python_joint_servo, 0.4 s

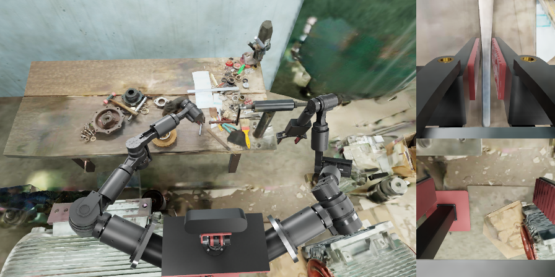R joints -69 61 127 -112 44 142 16, 450 -431 153, 3 1 -100, -2 -100 -1, 86. L joints 7 93 -24 -25 -70 62 -44, 670 30 29, 28 -19 -94, -14 -98 16, 12. Camera -136 30 1343, 47 -3 -88, -4 -100 1
right.servo_j([-1.205, 1.069, 2.208, -1.948, 0.772, 2.477, 0.284])
right.gripper.move(0.086)
left.servo_j([0.122, 1.625, -0.413, -0.440, -1.229, 1.080, -0.776])
left.gripper.move(0.012)

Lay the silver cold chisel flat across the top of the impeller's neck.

left.servo_j([0.086, 1.616, -0.424, -0.437, -1.240, 1.114, -0.766])
left.gripper.move(0.000)
